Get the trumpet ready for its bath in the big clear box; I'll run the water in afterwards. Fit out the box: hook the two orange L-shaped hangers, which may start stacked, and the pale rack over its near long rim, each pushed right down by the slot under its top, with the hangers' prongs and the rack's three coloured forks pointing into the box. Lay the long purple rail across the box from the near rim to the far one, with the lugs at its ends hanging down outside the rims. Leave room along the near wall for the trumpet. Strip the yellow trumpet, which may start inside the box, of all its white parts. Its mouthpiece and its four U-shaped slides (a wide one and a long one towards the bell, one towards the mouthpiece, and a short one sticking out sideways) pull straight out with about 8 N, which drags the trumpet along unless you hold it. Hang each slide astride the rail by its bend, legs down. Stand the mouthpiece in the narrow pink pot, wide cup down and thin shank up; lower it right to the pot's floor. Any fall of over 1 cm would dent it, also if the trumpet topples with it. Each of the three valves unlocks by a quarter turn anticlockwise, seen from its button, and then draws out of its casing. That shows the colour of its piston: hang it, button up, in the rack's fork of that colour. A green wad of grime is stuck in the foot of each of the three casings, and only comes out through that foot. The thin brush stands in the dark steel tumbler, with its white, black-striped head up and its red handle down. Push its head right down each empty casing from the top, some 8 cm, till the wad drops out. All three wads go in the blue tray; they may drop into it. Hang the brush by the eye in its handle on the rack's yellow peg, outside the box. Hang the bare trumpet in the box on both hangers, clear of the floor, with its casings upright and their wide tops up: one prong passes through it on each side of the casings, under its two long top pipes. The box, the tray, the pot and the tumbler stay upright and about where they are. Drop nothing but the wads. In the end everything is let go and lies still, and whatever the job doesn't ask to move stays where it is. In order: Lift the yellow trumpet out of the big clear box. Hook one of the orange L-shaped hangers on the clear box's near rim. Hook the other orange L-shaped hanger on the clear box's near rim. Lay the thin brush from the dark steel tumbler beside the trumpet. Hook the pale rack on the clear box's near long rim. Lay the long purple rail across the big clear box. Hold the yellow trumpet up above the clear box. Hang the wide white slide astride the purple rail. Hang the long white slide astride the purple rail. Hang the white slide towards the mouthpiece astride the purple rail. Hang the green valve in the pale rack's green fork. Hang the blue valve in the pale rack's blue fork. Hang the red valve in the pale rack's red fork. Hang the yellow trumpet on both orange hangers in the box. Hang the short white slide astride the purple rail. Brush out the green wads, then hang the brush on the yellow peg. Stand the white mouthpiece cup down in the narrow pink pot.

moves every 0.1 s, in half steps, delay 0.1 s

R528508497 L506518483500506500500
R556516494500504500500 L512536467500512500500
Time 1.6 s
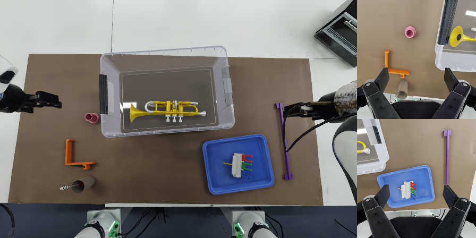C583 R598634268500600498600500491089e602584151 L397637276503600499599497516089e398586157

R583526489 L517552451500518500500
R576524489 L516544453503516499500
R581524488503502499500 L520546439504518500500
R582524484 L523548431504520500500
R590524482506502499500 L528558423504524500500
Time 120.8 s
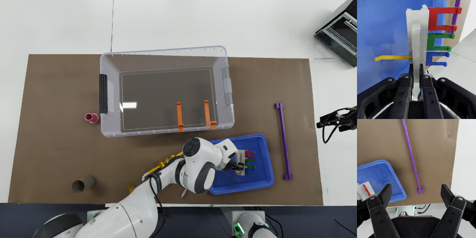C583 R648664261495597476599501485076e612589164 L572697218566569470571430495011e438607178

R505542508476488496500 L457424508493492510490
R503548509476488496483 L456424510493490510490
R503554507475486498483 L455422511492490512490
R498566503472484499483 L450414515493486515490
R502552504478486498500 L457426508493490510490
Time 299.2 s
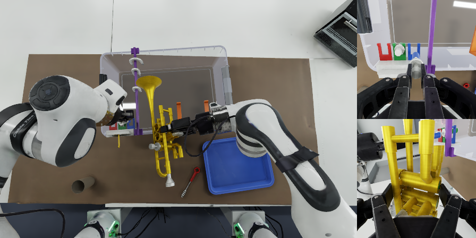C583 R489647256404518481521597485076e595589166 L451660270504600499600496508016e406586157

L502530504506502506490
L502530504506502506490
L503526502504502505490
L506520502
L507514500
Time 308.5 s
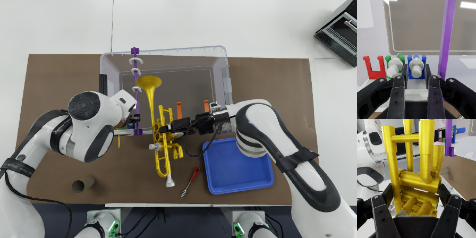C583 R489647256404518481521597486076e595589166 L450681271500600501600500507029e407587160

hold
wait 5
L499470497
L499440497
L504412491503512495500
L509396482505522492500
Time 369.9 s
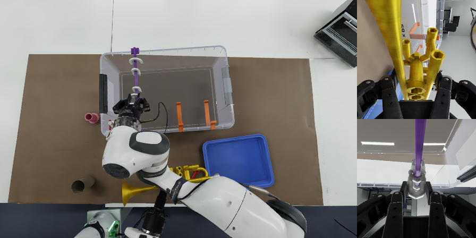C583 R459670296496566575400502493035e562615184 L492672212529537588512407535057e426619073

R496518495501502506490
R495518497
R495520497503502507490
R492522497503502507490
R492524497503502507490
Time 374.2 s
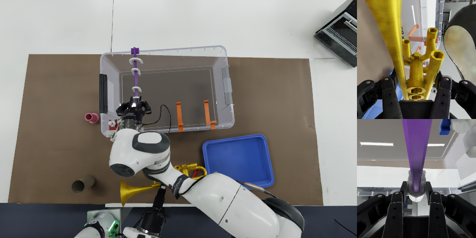C583 R458679295495564576400500493035e561616185 L489671213527536589509407535057e425618074

L394546506464482489490
L397558498462484490490
L398568496459486490490
L399572494458486492490
L414568492462490497490
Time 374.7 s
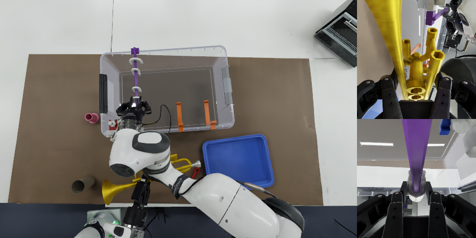C583 R458679295495564576400500493035e561616185 L472671218520544587493412546057e418608080

L416570494463490498490
L416572494462490499490e436424592
L413574494462490499490
L413572494462490499490
R502502501500500500514 L444568488470494502490
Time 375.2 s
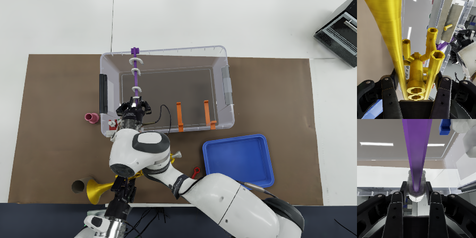C583 R458679295495564576400500493035e561616185 L455674221516555582481421557057e407597090

R502502501500500500513 L471564482475500505490
R502502501500500500513 L495558475483504508490
R502502501500500500510 L503552473485508509490
R502492501 L505548474486508510490
R501482503 L504548476486508510490
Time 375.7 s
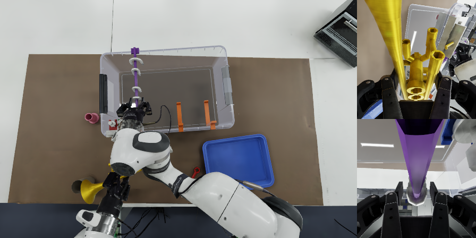C583 R459682295495565576400501493048e561617185 L449677222514560579476425562057e402593095

R499480502 L503542481489506510490
R500484500 L500530488491504506490
R502490497 L498516496495502504490
R502494494 L500504500
R503494495 L501496503
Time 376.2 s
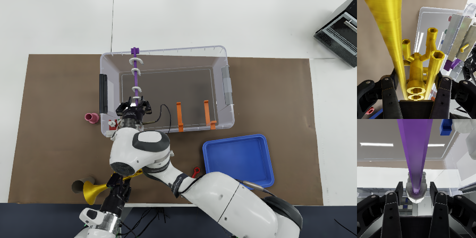C583 R458680296495565576400500494048e561617185 L449683219514565574481428567057e402591099

R504476472 L503492502
R506458449 L503490502
R519444434495508504500 L503490502
R535438427489518510500 L503492502
R554440430482532517500 L502492501
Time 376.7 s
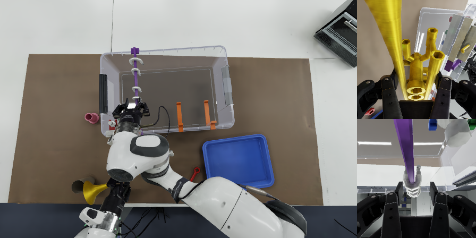C583 R457674292493564576400498493048e563614183 L449683219514566574481428567057e402591099

R567446436476540523500 L500494500
R576454442474544526500 L499496502
R578462446474546526500
R577468447474548526500
R573472445475550524500 Le510508485
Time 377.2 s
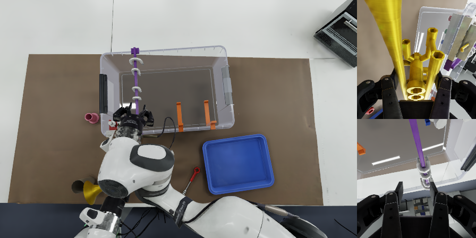C583 R465661283499573569403483517048e568604176 L449683219514565574481428567057e402591099

R569476445475550524500 Le510508485
R567478443475552524500 L498494503
R569482445476552523500 L499490509
R568484446478552524500 L500494504
R568486446479552522500
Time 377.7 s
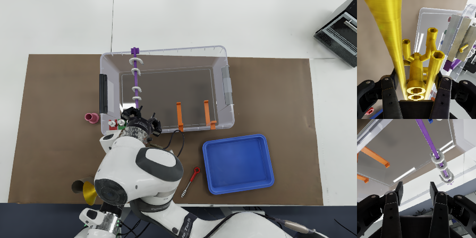C583 R475655276506582557416473547048e572599172 L449682219513565575481428567057e403592098

R566488445479554522500
R567492443478554519500
R563494443478554519500
R548500455484538514500 L498504499
R544504457485536512500 L498504499
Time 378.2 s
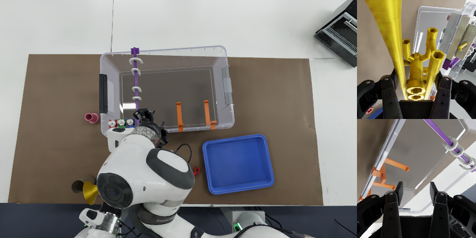C583 R486650269511589545441470575048e576595168 L450682219514565575481428566057e403592097

R542506458485534512500 L497504501
R542508458485536512500 L498504499e509504494
R534506465487528509500 L498504499e510504492
R533506467488524507500
R531506467490522505500 L502492504
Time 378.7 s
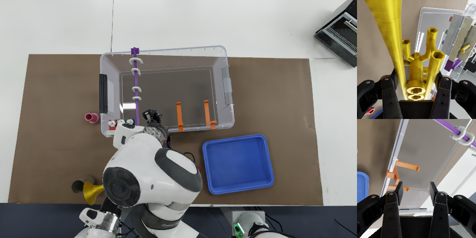C583 R490650266513592538456471585048e577593166 L449683219514565575481428567057e404593097

R529508466490522505500 L503492502
R529506466490522505500 L504496500
R531506467490522505500
R529506469490522505500
R526506471492518505500
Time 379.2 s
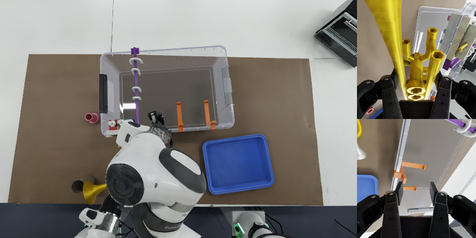C583 R493650263514593534465472590048e578593165 L449682219514565575481427566057e404593096

R521506475493512503500
R517506478493508503500
R514506478494506501500
R515506481494506501500
R513506480494506501500
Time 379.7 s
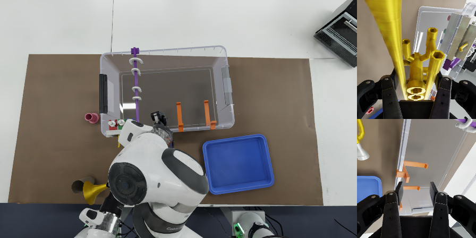C583 R494650262514594532470473591048e579592164 L449682219514565575481427566057e404593096

R513504484494504501500
R509502489
R506500494
hold
hold
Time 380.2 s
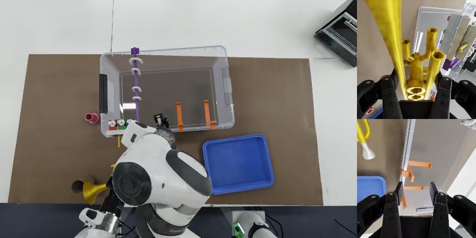C583 R496651260514594530472475593048e580591163 L449682219514565575481428566057e404593096

hold
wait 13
R511502490495516504495
R524504477492532509495
R537504469489546510494
R546502465488552511500
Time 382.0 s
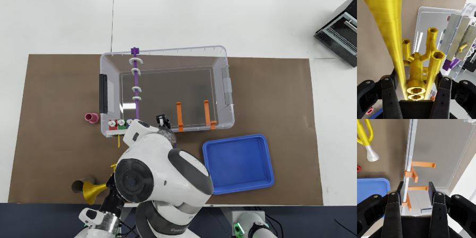C583 R497652258514596526480477595043e580591163 L449682219514565575481428566057e404593096

R549502460489554510500
R551506457489556510500
R554512454490556508500
R555518452491558506500
R554522449490558505500
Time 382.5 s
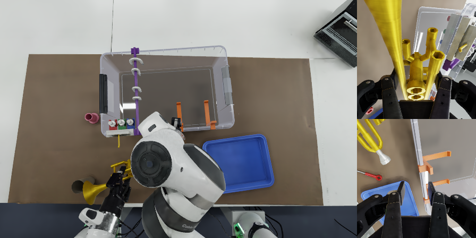C583 R503654252513598512513486598042e582590161 L449682219514565575481428566057e404593096

R554524449490558505500
R551526450488558504500
R551528450489558502500
R550532449489558502495
R548534448490558501495
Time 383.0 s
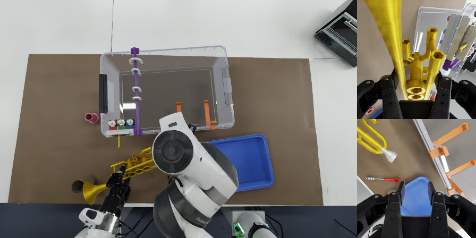C583 R510658245510599498547497588042e585588158 L449682219514565575481428566057e404593096

R546536447490558501494
R544538447490558501500
R541542448490558501500
R539544451490558501500
R536548454490558501500
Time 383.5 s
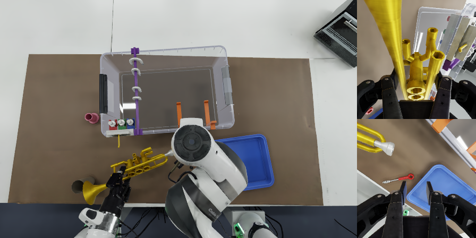C583 R516666237507599485574505567036e588586154 L449682219514565575481428566057e404593096

R534550455491558499500
R532554454489558498500
R530556453489558498500
R529560452489558498500
R528560454489558498500
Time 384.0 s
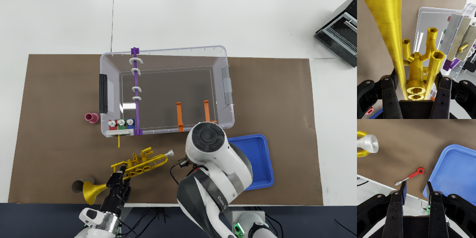C583 R520676229500596473593510536036e590585152 L449683219514565575481428566057e404593096

R526564452491558496500
R526564452489558495500
R523568453489558495500
R523570453487556494500
R520572454487556494500
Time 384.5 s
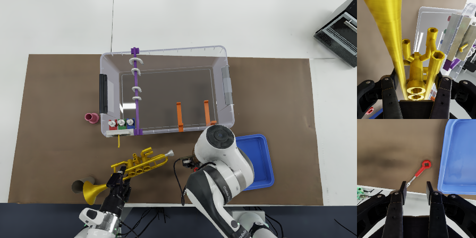C583 R522688221491593464599510501036e591585151 L449683219514565575481428566057e404593096

R520574454485556493500
R517572456485554493500
R515566462487548494500
R513558468490540493500
R510538480496528495500
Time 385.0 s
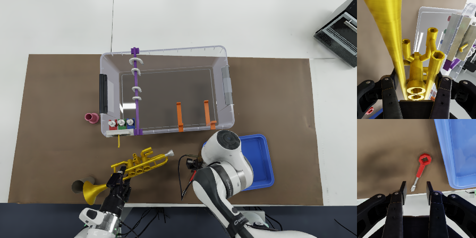C583 R524702213481589458595506469036e591584151 L449683219514565575481428566057e404593096

R507532485496524495500
R505528489495520497500
R505528489495520497500
R504528491495518497500
R503528492497516498500
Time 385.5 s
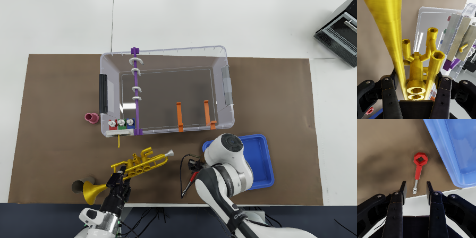C583 R525707210477587457590503457036e591584151 L449683219514565575481428566057e404593096

R502528494497514498500
R500528496497514498500
R500528496495514497500
R501524498498512496500
R502520501498508496500
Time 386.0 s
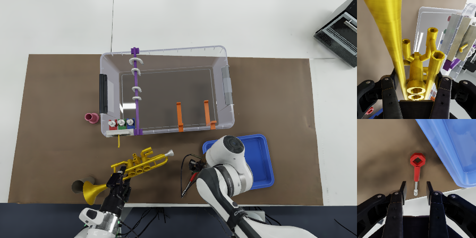C583 R525710208474586457587501451036e591585151 L449683219514565575481428566057e404593096

R501514503499506497500
R501512503
R501510503
R501510503
R501510503
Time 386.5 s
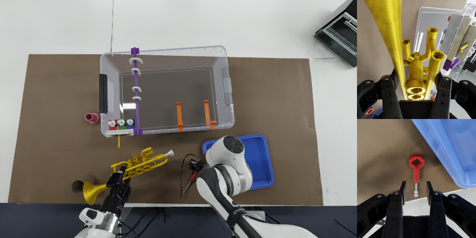C583 R525711208474586457586500449036e591585152 L449683219514565575481428566057e404593096

R499508502
R499504502
hold
hold
hold
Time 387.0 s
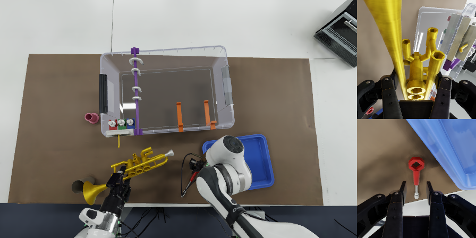C583 R525713208474587457585500448036e591585153 L449683219514565575481428566057e404593096

hold
R494512494
R491524487
R491526487500498500500
R492530483
R494530484
R493528486
R494520487
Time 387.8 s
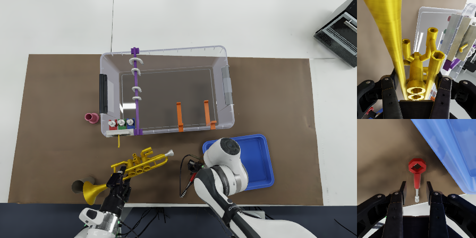C583 R524717206474587457585499448036e590586154 L449683219514565575481428566057e404593096

R493518488
R493516488
R494518487
R493520486
R494518487
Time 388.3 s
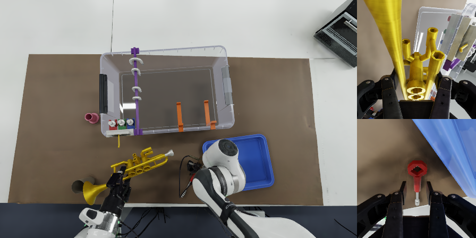C583 R523720205474586457585499448036e590586156 L449683219514565575481428566057e404593096

R495514490
R497510491
R497506493
R497504493
R497504493
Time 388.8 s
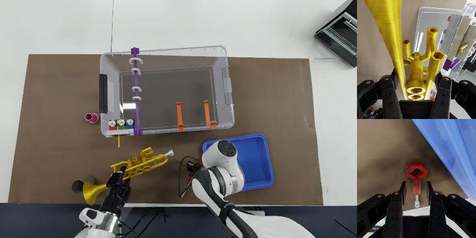C583 R523721204474586457585499448036e589586157 L449683219514565575481428566057e404593096

R497504493
R497504493502496501464
R499502497502498501464
R501502498502498501464
R503500502502498501479
R503500502502498501488
